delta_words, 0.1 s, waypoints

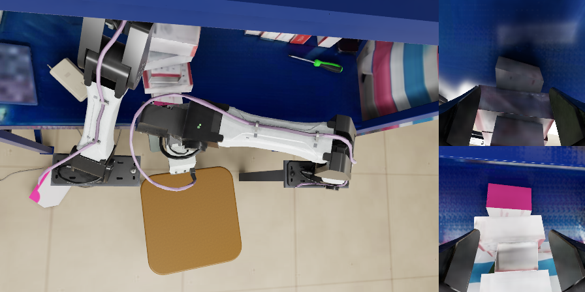R 64 748 173, -10 97 22, -98 -6 -16, 86. L 22 761 425, -13 98 13, 98 11 19, 86. Camera 849, 24 96 11, 97 -24 0

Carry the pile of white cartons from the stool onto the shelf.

R left 1 up 10 near 3 tipleft 1 open 1 L right 1 up 21 near 3 tipaway 1 open 1
